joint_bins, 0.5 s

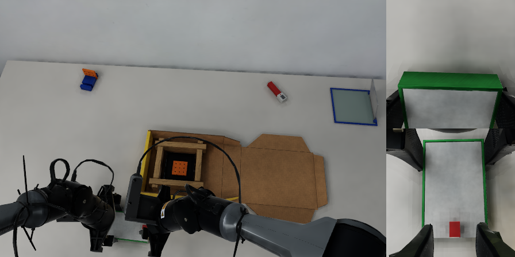R joints 62 103 -56 31 22 -52, 150 83 70, 2 50 -87, 100 -4 0, 31. L joints -30 87 -26 -21 29 -103, 154 167 18, -1 -17 -98, 100 -2 -1, 67. Camera 14 -31 821, 45 3 -89, 6 -100 0

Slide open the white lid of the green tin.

129 139 131 154 115 102 76 128 128 128 128 128 128 143
